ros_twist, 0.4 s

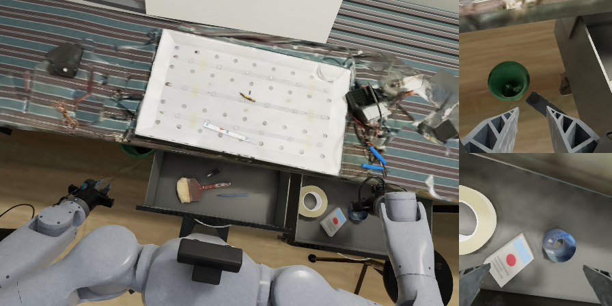R 257 -549 -8, 7 -13 -99, 23 -96 15, 78. L 156 371 10, 56 -8 -82, -14 -99 0, 24. Camera 147 26 1015, 19 -5 -98, 18 -98 8

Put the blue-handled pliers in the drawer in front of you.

right_twist: {linear: {x: 0.209, y: -0.044, z: 0.137}, angular: {x: -0.06, y: 0.23, z: 1.32}}
right_gripper: {position: 0.078}
left_twist: {linear: {x: 0.000, y: 0.000, z: 0.000}, angular: {x: 0.00, y: 0.00, z: 0.00}}
left_gripper: {position: 0.024}
